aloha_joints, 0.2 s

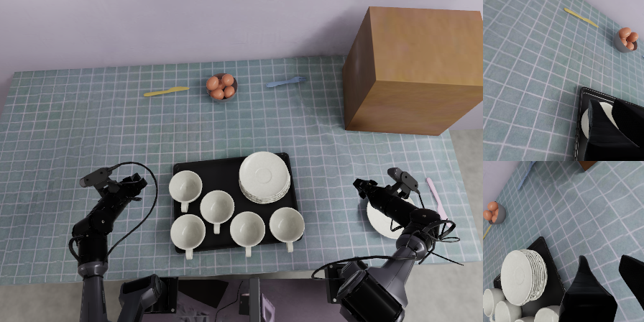R joints -50 63 -30 56 59 -43, 241 -339 157, 65 25 -71, -36 -73 -59, 38. L joints 11 54 -42 -25 37 5, 289 309 195, 73 -13 -67, 21 -89 40, 19. Camera -7 5 1033, 37 0 -93, -5 -100 -2
[0.184, 0.940, -0.742, -0.430, 0.641, 0.092, 0.19, -0.870, 1.105, -0.521, 0.975, 1.033, -0.759, 0.38]

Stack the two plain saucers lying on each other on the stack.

[0.184, 0.940, -0.742, -0.430, 0.641, 0.092, 0.20, -1.084, 1.071, -0.466, 0.940, 1.023, -0.836, 0.39]
